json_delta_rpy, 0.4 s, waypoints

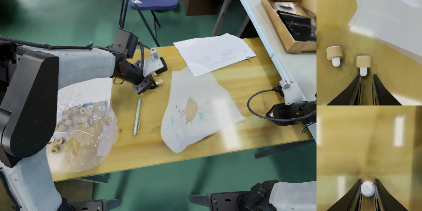R 269 -410 18, 35 4 -94, 9 -100 -1, 20. L 407 -2 24, 20 -59 -78, -94 -34 2, 19. Camera 52 12 551, 45 -5 -89, -5 -100 3

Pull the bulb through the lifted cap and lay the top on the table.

{"right": {"position": {"x": 2.6, "y": 8.7, "z": 69.9}, "rotation": {"roll": 4.9, "pitch": -5.6, "yaw": 12.9}, "grip": 0.00}, "left": {"position": {"x": -3.4, "y": 4.9, "z": 54.3}, "rotation": {"roll": -9.3, "pitch": -3.0, "yaw": -2.5}}}
